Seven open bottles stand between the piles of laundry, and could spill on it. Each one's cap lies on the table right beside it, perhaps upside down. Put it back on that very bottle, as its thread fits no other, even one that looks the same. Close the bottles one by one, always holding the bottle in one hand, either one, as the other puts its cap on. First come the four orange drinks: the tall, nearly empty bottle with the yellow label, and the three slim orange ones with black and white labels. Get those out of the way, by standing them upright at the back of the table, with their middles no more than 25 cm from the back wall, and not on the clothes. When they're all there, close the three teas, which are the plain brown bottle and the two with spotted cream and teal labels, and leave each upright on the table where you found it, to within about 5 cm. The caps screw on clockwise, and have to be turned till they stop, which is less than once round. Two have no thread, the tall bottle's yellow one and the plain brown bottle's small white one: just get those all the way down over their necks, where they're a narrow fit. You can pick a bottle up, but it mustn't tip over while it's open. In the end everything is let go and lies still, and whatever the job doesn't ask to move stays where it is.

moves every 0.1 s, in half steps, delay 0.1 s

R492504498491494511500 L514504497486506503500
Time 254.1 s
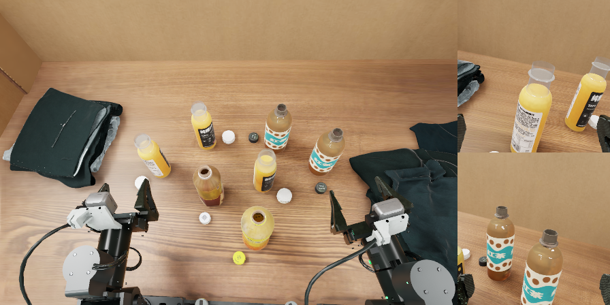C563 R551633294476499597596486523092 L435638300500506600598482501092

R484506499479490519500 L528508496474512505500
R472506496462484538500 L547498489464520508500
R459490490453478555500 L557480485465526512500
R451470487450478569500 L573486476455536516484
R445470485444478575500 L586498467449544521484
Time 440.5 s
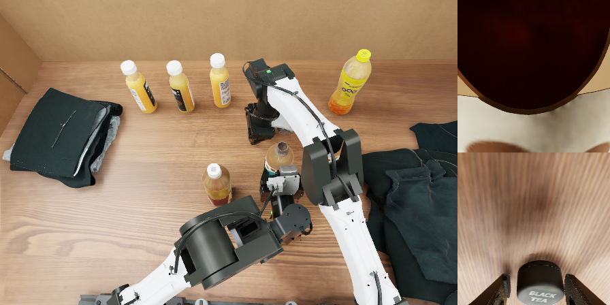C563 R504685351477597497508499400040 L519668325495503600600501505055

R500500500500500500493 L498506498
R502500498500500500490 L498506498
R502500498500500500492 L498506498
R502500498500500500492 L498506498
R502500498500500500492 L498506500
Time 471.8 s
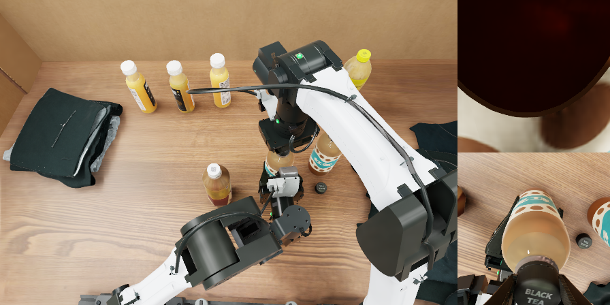C563 R519641318499600500596501529030 L519669325496504600600502504060

R492504504498660498490
R494502504498668498490
R496502504498672498490
R494500504498668500490 L498500498500498502507
R492500506500664500490 L496500498
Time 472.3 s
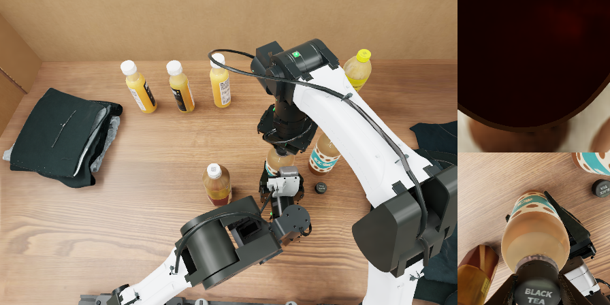C563 R519641318501600498576498434029 L520669325497504600600501503060

R492500508502634500490 L496500500
R495500510502606500490
R495500510502576502490
R495500510502552502490
R495502510502532500490
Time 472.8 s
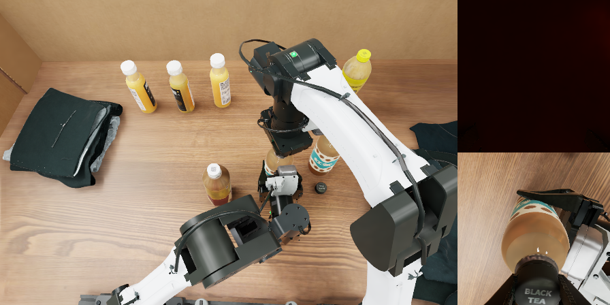C563 R518641317501600498529498404029 L519669325495504600600501505061

R496502508502520500490
R497500510502512500490 L504502498
R498502508502508500490 L504502498
R497500510502506500490 L504502498
R498500508 L504502498
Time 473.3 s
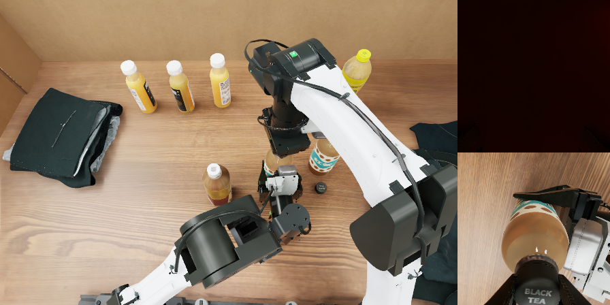C563 R518641317501600498523498403029 L518669325494504600600502506059

R497502510 L504502498
R497500510 L504502498
R497500510 L504502498
R497500510 L504500498
R497502510 L504502500
R497498510502502500526 L504500498
R499496510504502500526
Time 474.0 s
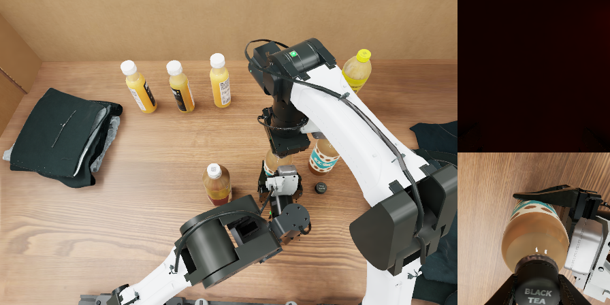C563 R518641317501600497522497402033 L518669325494504600600502506059

R497494512504502500516
R499476510508500504500
R497444514518498507500
R497420514527498511500
R509402514535490514500
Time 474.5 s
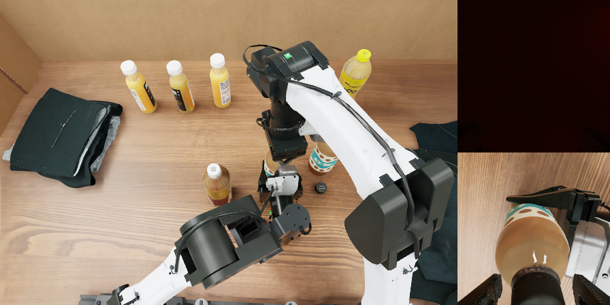C563 R518644317502600494520494402054 L518669325494504600600502506059

R523386511541484516500
R556392503547468513500
R586414495546454507500
R603456480540430496500
R605484472537408486500
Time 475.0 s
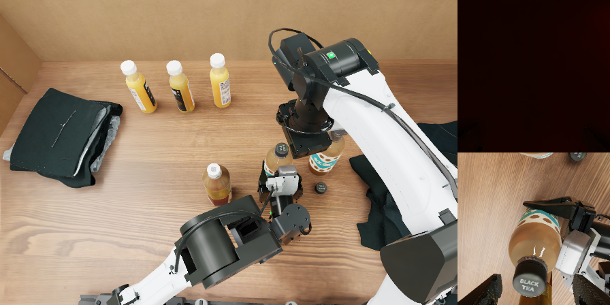C563 R529634316495599513534514407054 L518669325494504600600502506059

R594504467533392478506
R584510467533384474506
R576514470532382470500 L500502500500500500490
R572518470532382468500
R571522478530388466500 L500474500500500500486
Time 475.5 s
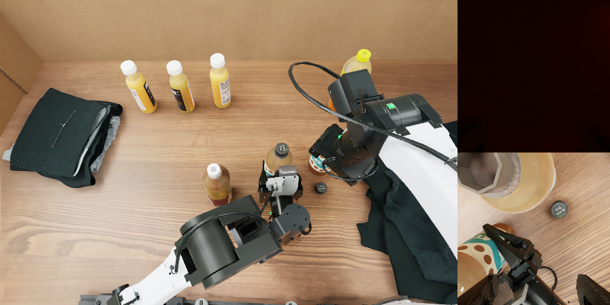C563 R546645307495598521583516446059 L518669325494504600600502506057

R573526488528394464500 L500448502500500500488
R558518501524414469500 L497424516500500500489
R544508506521430473500 L490402533504498494489
R525486513519454481500 L480398571507494486490
R515470513517470489500 L468402604511490481490
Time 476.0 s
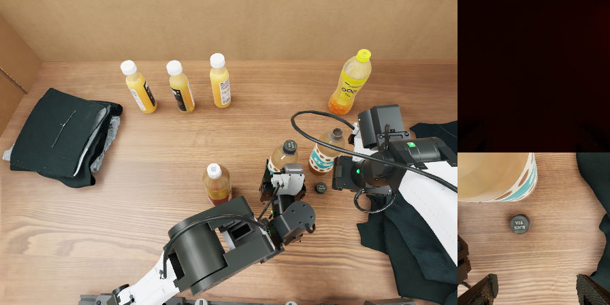C563 R557656304498597524599505491059 L521666326500510600599511499056

R509462518520482493500 L475414626511496481490
R509462518520490495500 L499416628513506483490
R507462518518492497500 L530424605513520483490
R507462518518494497500 L547440584511526485490
R505466516516496497500 L539476558510522491490
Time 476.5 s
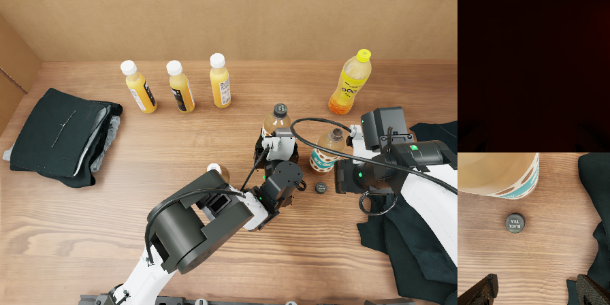C563 R557655304498596527600503497059 L519660344503509600600505496056

R503476514512498499500 L524502545508514494490
R503486510 L508514536510506493490
R502492506 L496510534512498491490
R500492506 L492494534513494489490
R498492506 L490486535513490489490
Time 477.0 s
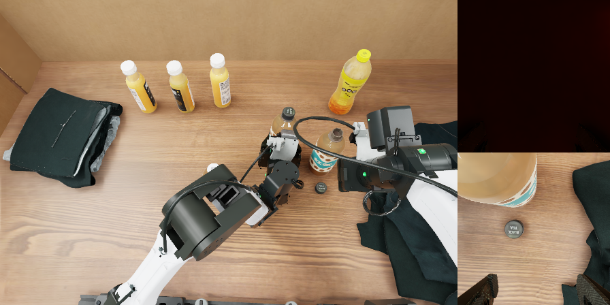C563 R558653305498595531600502499059 L525669347516510598598505483056

R498492506 L486496533510490493490
R498492506 L484506529508490496490
R498494504 L481506527506490498490
R498496502 L481506525504490500490
L479504523502490500490
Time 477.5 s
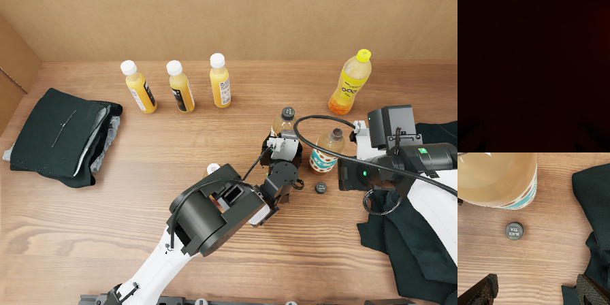C563 R558652306498595532600502499059 L526669348516506598599502484056

L479504523502490500490
L479504523502490500490
L479504523502490500490
L479504521502492502490
L481504515502494502490
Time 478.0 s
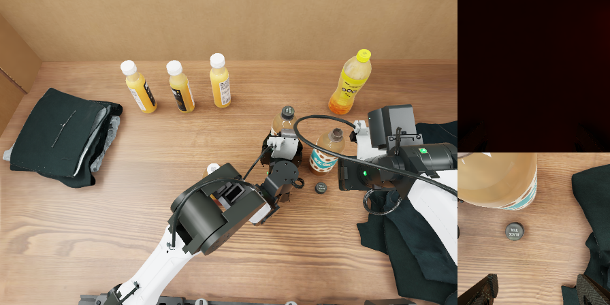C563 R558652306498595532600502499059 L525669350515505599599501485055

L483504511
L488506507
L492504502
L494504500
L496504500
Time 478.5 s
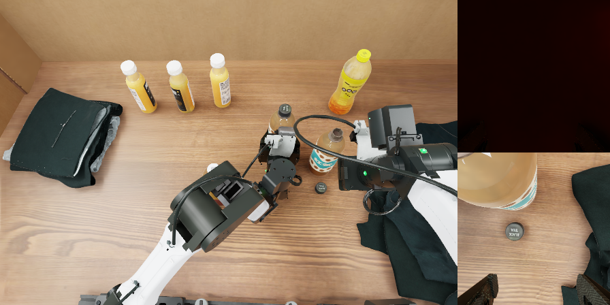C563 R558652306498595532600502499059 L524669351514504599599501486055

L496504500
L496504500
L496504500
L496504500
L496504500
L496504500
L496504500
L496504500
R520492497504512502500 L496504500498498502537
R540484494508524506500 L496504500498498502537
R578480498510534503500 L500502498498500500521
R602486500506538500500 L512500493
R592498501502530498500 L512496471500506496500
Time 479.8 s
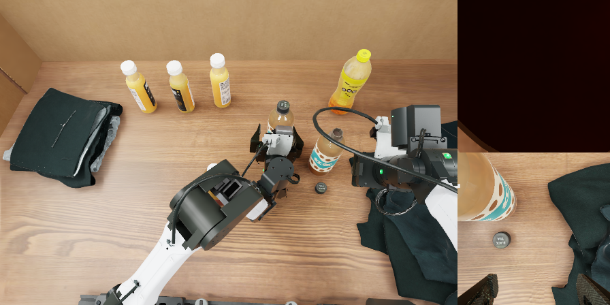C563 R570648306504592538598504481059 L521670352510505599599503490091

R572498504502522496500 L511496453500506496500
R538504504498510496500 L503494438
R518508501 L508482427502504494500
R506512500 L506466428504504492500
R506514500 L508452429505504490500
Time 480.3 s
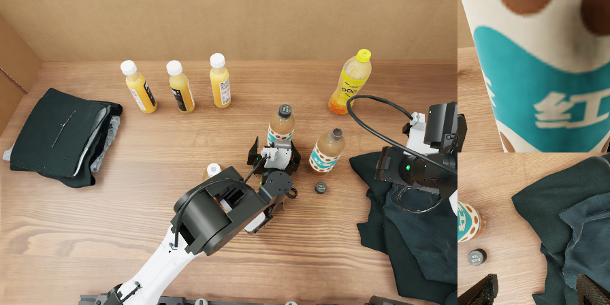C563 R578646307508591540596504472059 L519677341511509599599508488091

R506514500 L512440423507512490500
R506514498494498498500 L515440415506520492500
R506510498 L535448400504540494500
R504506498 L556450389502556494500
R502504498 L599452404499568484500
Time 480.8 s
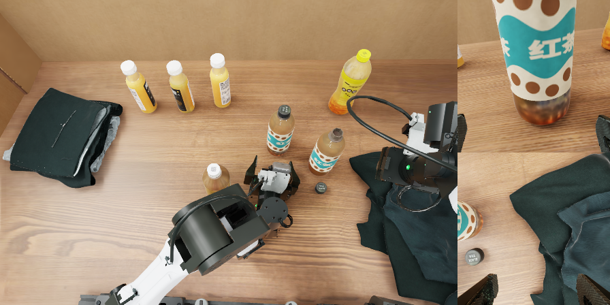C563 R578647307508592539596503472059 L519675326520510597597509479091

R502504498 L634450425499574474500
L642450466500556472500
L642452500502538472500
L613466516505522482500
L577490518506514496500
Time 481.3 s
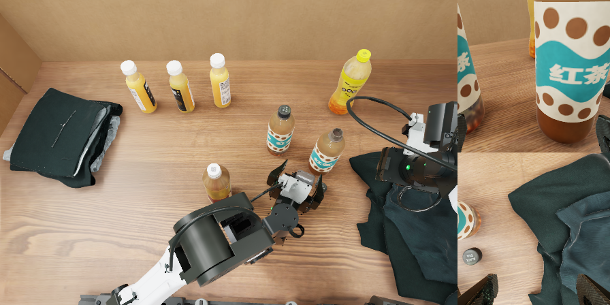C563 R579647307509592538596502473059 L541670321549507587587501451091

L546496505504510500500
L532486496504508498500
L526480491504508496500
L523480489502508494500
L523480489502508494500
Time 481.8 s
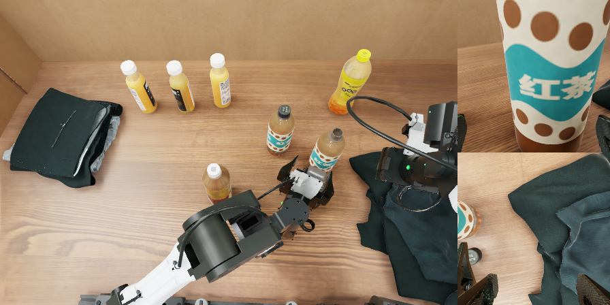C563 R579647307509592538596502472059 L544672323550507587587503450091

L521480489502508494500
L518482493502508494500
L514484493502506496500
L512486493
L508488496
L504488498
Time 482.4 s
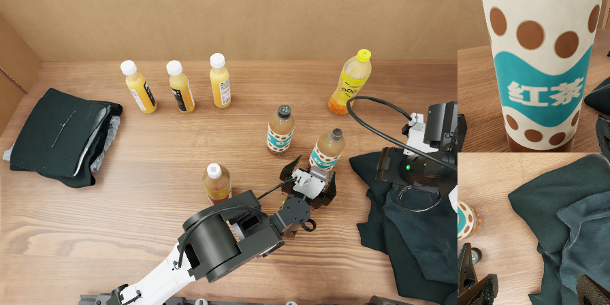C563 R579647307509592538596502472059 L546671322552506585585503448091

L502490500
L500490500
L500490500
L500490502
L500490500
L500490500
L500492500
L500492502
L500492502
L500494502
L500494502
hold
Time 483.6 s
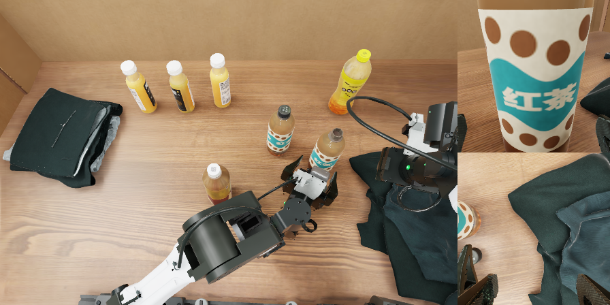C563 R579647307509592538596502472059 L547670322553506585585502447091

hold
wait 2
L509496512
L521492523
L528492537
L530500544
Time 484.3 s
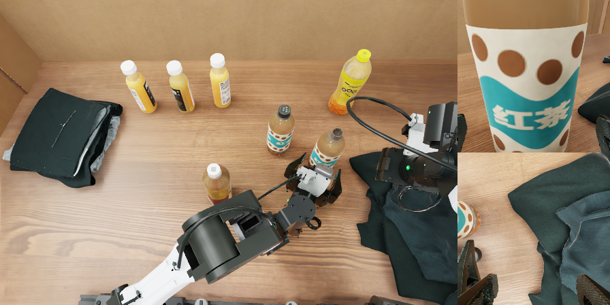C563 R579647307509592538596502472059 L550668324553505585585502447091

L522512545
L514530541496500504500
L503548526494500508496
L497562512493502510500
L494566504493502512493
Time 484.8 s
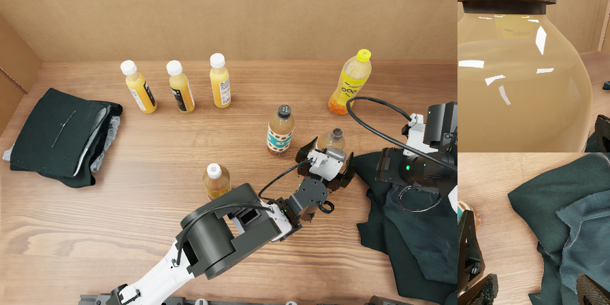C563 R579647307509592538596502472059 L555660331552500585585499448089

L492566504493502512495
L492564504493502512492
L492564504493500512494
L492554504495500510492
L494530502496500504495
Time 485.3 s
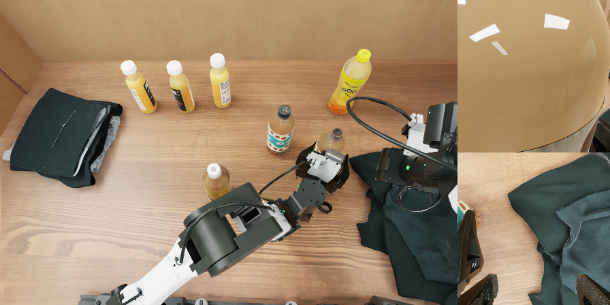C563 R579647307509592538596502472059 L555668331553505585585501447075

L498508502500500502469
L500498500500500500470
L502498498500502500485
L502498498500500500489
L502464498500500500489
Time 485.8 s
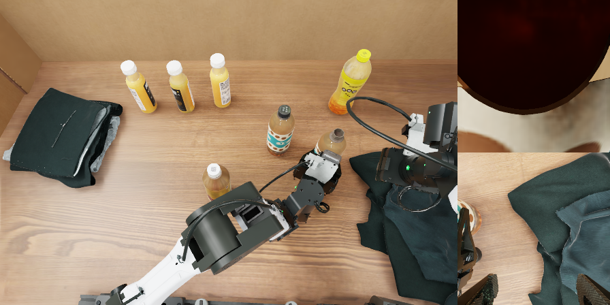C563 R579647307509592538596502472059 L554669331553506585585502447055

L502428498500500500489
L498400504502496498490
L495372510506490494490
L484358505509482487490
L476342499513476481490
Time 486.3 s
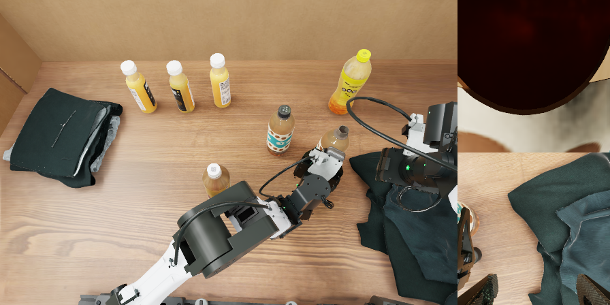C563 R579647307509592538596502472059 L554668332551516584585507447055

L453348479517464477490
L435366455517458477490
L413400445515450479490
L391428448513444479490
L368446475513440479490
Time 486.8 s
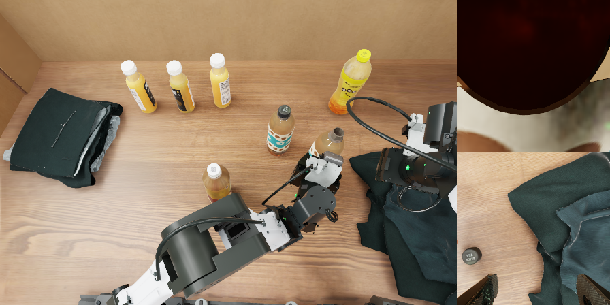C563 R579647307509592538596502472059 L544661323533513593593510466055

L355452494513440479490
R480512501494494500500 L357454514511444479490
R462522502488488503500 L363456521511446481490
R430544504476478503500 L389456522513456479490
R404556505466472502500 L415460519513464479490
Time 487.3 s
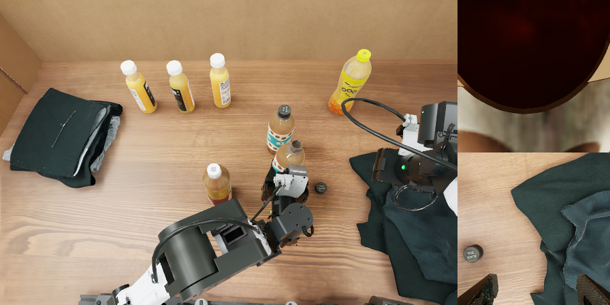C563 R574651307505594533597502478059 L520665324505509599599510494055

R388568508462468502500 L448480509509476483490
R389564518466468502500 L468502502507484488490
R411566527472472502500 L478516499505488490490
R432572530474474501500 L482524499504490494490
R453558529482480501500 L486514501504490492490
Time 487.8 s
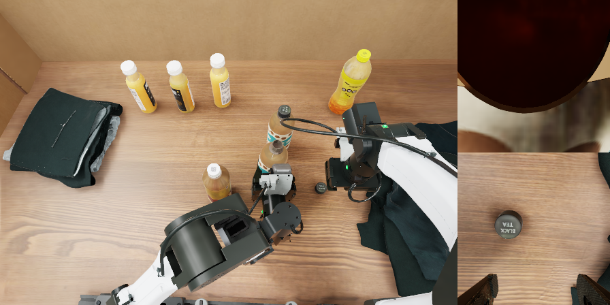C563 R555671306501600502600499499059 L514669325499506600600507501055

R464540530490480501500 L490510501504492492490
R474510531500486502500 L492510500504492494490
R480494529506490502500 L492508500502494496490
R481486527508492504500 L492508500
R483486525508492504500 L494508498
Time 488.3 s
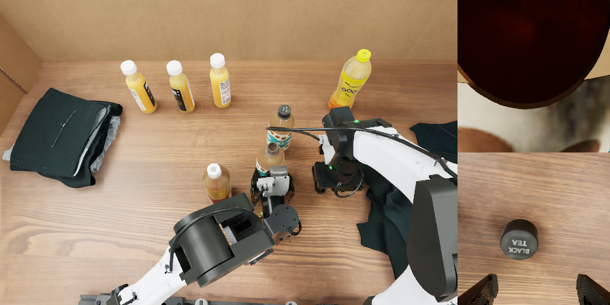C563 R553678307502600494600499505059 L514669325496504600600502504055

R483486525508494504500 L494508498
R483486525508494504500 L494508498
R485488519506496502500 L494508498
R490494509 L496508498
R494498504 L496508498
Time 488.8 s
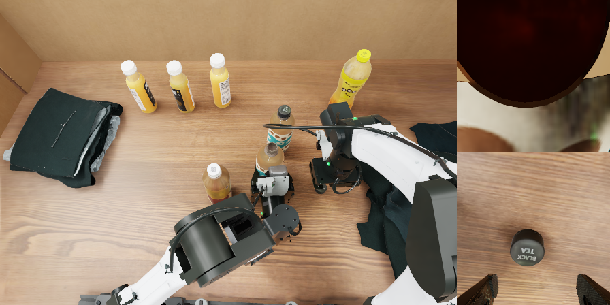C563 R551676310501600498600499507059 L514669325495504600600501505055

L496506498
L496506498
L496506498
L496506498
L496506498
L496506498
L496506498
L498506498
R496514500 L496506498
R492528500 L496506498
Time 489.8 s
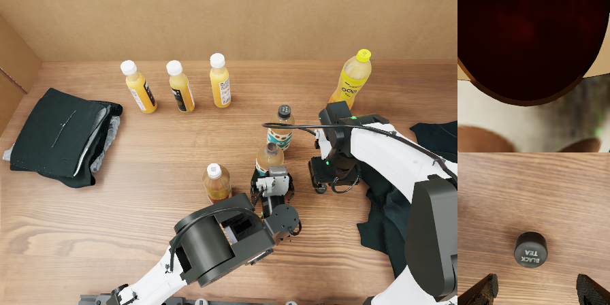C563 R550676310501600498600499508059 L514669325495504600600501505055

R492540500 L496506498
R495548490 L496506498
R501550482 L498506498
R505550474492502498500 L498506498
R506536472492502498496 L498506498
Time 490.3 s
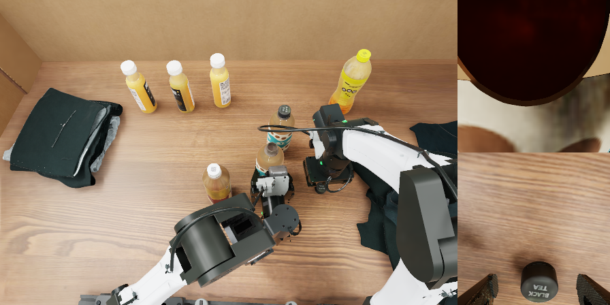C563 R548683314500600501600500509059 L514669325495504600600501505055

R506524472492502498495 L498506498
R505516476494502500488 L498506498
R505516478494502500490 L498506500
R505514476494502498488 L498506500
R507514476494502498492 L498506498
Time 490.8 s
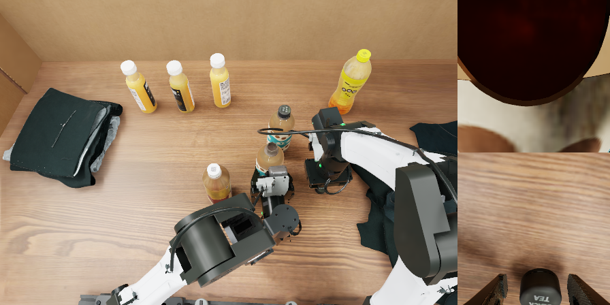C563 R548685313500600500600500509042 L514669325495504600600501505055

R505510482494502498489 L498506498
R504504492498502500492 L498506498
R502502496500502500489 L496506498
R502502496500502500493 L498506498
R502500498500502500492 L498506498
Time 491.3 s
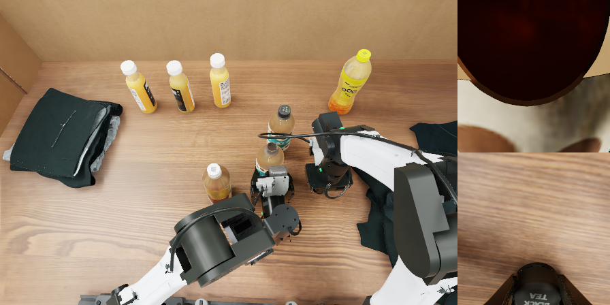C563 R549686311500600498600500508029 L514669325495504600600501505055

R502500498500500500493 L498506498
R502480498500500500493 L496506500
R500458498 L498506500
R500428500506494508490 L498506498
R497400514517490515490 L498506498
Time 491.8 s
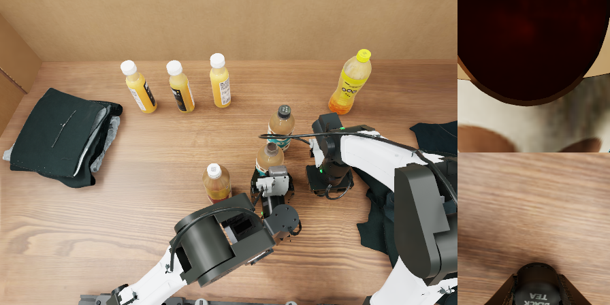C563 R549684307501600494600500508029 L514669325495504600600501505055

R487370527529468524490 L496506498
R482356531536450528490 L498506500
R472356540535428522490 L498506498
R464360544533412514490 L498506498
R458374544530400504490 L496506500
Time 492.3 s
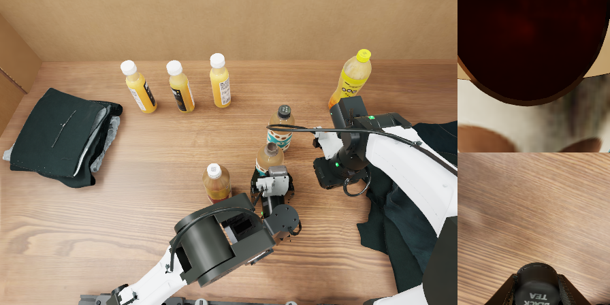C563 R546662309488599504593510536029 L514669325495504600600500505055

R456382540530394500490 L496506500
R452392537528390494490 L498506498
R452404535526390491490 L498506498
R454420533523390487490 L498506498
R458430530521390485490 L498506498
